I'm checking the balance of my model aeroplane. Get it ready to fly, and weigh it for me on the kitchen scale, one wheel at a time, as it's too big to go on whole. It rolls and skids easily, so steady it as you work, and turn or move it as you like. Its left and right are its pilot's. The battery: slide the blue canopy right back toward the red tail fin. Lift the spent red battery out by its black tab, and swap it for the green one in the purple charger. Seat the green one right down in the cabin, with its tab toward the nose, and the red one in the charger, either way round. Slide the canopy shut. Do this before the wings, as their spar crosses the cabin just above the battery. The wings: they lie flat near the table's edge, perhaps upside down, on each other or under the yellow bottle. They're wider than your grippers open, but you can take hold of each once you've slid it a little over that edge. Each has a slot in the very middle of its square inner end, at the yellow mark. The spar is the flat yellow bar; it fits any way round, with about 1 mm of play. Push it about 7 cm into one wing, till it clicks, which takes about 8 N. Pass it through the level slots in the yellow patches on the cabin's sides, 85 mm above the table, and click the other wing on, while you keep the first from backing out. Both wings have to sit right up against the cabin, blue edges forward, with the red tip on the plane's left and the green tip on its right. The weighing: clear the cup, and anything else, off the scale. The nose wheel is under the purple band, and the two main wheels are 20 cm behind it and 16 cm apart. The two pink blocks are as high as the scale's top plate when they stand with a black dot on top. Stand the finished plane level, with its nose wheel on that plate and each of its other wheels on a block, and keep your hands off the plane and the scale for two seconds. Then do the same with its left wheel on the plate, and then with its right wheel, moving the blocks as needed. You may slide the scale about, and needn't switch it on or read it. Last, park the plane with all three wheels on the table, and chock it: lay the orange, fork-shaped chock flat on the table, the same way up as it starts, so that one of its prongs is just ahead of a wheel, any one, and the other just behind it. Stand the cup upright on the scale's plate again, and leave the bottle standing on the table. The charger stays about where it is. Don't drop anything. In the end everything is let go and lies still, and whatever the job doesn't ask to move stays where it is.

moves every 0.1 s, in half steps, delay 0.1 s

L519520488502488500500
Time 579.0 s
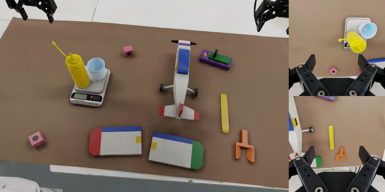C561 R602624375502600498599497485088e601577259 L409630390499600495599501489088e401578276

L540542477502476502500
L565568461504448502500
L584584443508424501500
L589586431510416501500
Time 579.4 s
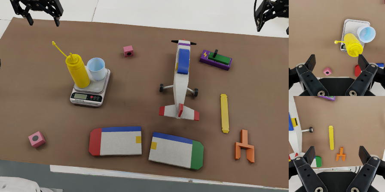C561 R602624375502600498599497485088e601577259 L416638389499600495600502509088e401578274

L584580423510418499500
L567564429508438497500
L549550438508456497500
L529528456506476498500
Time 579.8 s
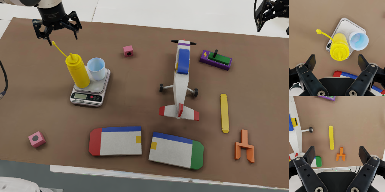C561 R602624375502600498599497485088e601577259 L428650382498600498591502542088e403576267

L516512469504486496500
L508500477504492496500
L507496483504494496500
L505494486504494496500
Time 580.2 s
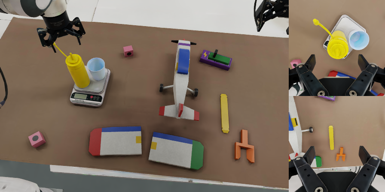C561 R602624375502600498599497485088e601577259 L429652380498600499589502545088e403576264

L505496486502496496500
L503496486
L501496488
L502498494
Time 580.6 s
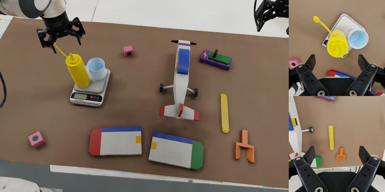C561 R602624375502600498599497485088e601577259 L429651378500600500588500547088e403576262

hold
hold
L502502504
L502502504
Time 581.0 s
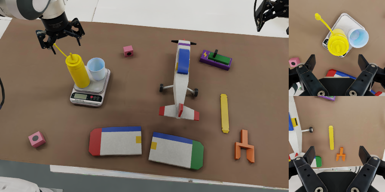C561 R602624375502600498599497485088e601577259 L430651378500600500588500547088e402576261

L500502504
L500502504
L500502504
L500502504
L500502504
L500502504
L500524504
L500546504
L500574504
L500592502
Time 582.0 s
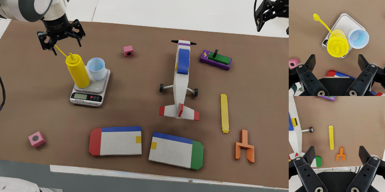C561 R602624375502600498599497485088e601577259 L430655378500600500588500547088e402576262

L500592498
L500586496
L500566496
L500548496
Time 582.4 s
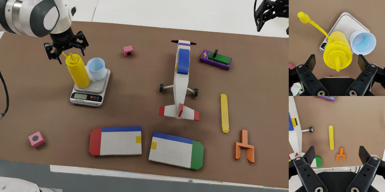C561 R602624375502600498599497485088e601577259 L430669379501600499588500547088e403576265

L502526498
L502512498
hold
hold
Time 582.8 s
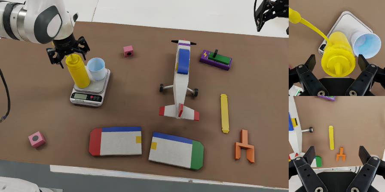C561 R602624375502600498599497485088e601577259 L430673378501600499588500547088e403576266

hold
hold
L500500500502500502460
L500500500502500502460
L500500498502500502460
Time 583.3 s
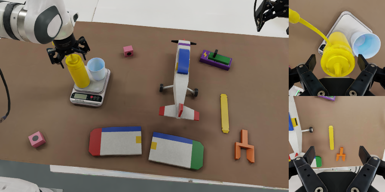C561 R602624375502600498599497485088e601577259 L430673379501600500588500547070e403576266

L498498498500500502460
L496498498500500502460
L496498498500500502460
L496498498500500502460
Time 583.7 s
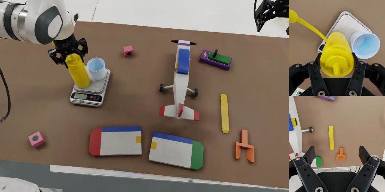C561 R602624375502600498599497485088e601577259 L430673379501600500588499547062e403576265

L496498498
L496498498
L496498498
L496498498
L496498498
L496498498
L496498498
L496498498
L496498498
L496498498
L496498498
L496498498
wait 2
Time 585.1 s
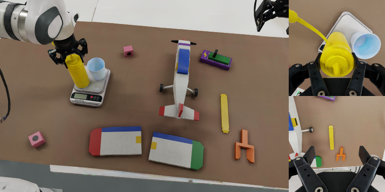C561 R602624375502600498599497485088e601577259 L430673378500600500588500547062e403576265

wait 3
L500478500
L500454500
L488444501
L478442506500498500490
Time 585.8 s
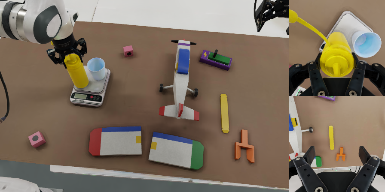C561 R602624375502600498599497485088e601577259 L429669377499600500588501547062e403576263

L440462509500494498490
L409484511500490498490
L372502510500482498490
L352512507500478498490
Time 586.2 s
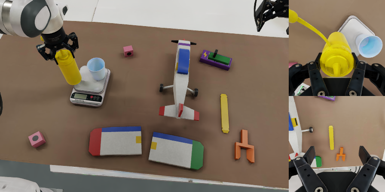C561 R602624375502600498599497485088e601577259 L418664378499600500584501553062e401576261

L344518500500472498490
L341518498502468498490
L344518500502466498490
L346518502504464498490
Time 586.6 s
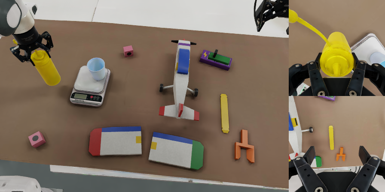C561 R602624375502600498599497485088e601577259 L393667377499600498573502568062e399575260

L346518504504464500490
L346520508504466500490
L360522511502472500490
L373524518502478500490
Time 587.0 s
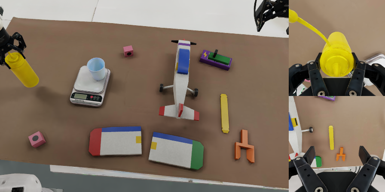C561 R602624375502600498599497485088e601577259 L370668374500600500559500580062e397575261

L402534524500488500490
L424540528
L452548532
L472552532
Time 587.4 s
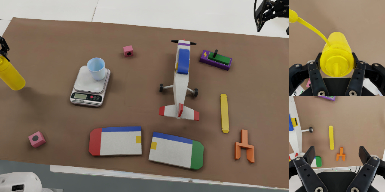C561 R602624375502600498599497485088e601577259 L358672373500600499553500585062e395576263

L484540531
L488528527
L492518523
L492510521
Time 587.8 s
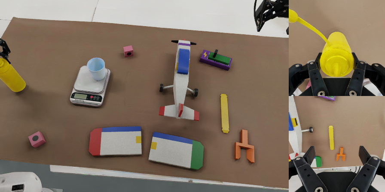C561 R602624375502600498599497485088e601577259 L357676374500600499553501585062e394576266

L492514521
L493522519
L495526514
L495528512
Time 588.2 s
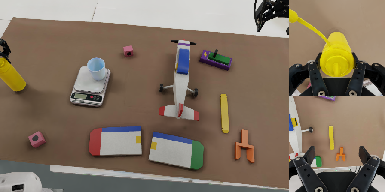C561 R602624375502600498599497485088e601577259 L356678376499600499555501584062e394576268

L497522510
L499516508
L498510506
L500506504
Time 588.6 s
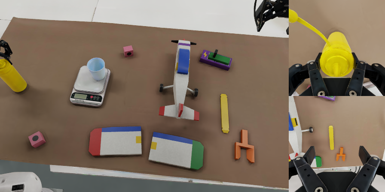C561 R602624375502600498599497485088e601577259 L356680377499600499555501584062e394577269

L500504504
L502502504
L504502504502498498526
L506502504502498498526
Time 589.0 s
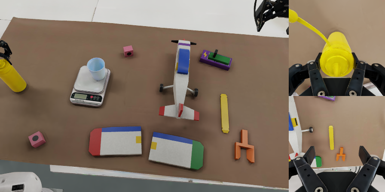C561 R602624375502600498599497485088e601577259 L355680377499600499555501583062e393577270

L506500504502498498526
L506500502500498498519
L506500500500498498506
L504500500
